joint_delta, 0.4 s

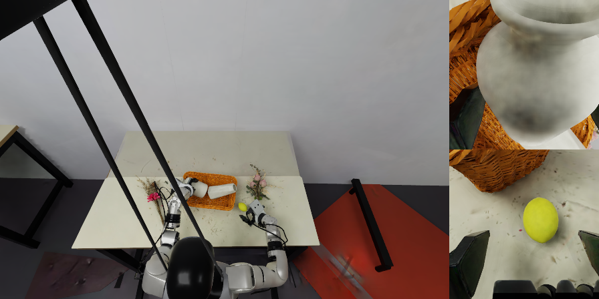R joints -18 -53 1 5 31 23 46, 318 -211 42, 61 55 -57, 65 -76 -3, 81. L joints -57 8 5 19 -95 22 78, 425 65 96, 65 -17 -74, 61 -46 64, 77. Camera -95 -66 1014, 64 -3 -76, -2 -100 2

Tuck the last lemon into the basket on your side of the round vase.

R506493488507501492501501 L439491526587488474518487
